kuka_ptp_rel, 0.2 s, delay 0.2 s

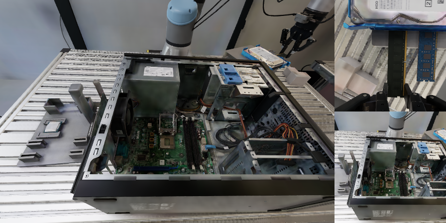R joints 160 -79 116 -127 -91 -45, 506 -47 87, 0 0 -100, -41 91 0, 30. Camera -107 -668 385, 9 65 -75, 100 -5 7

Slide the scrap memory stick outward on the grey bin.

GRIP(45.0)
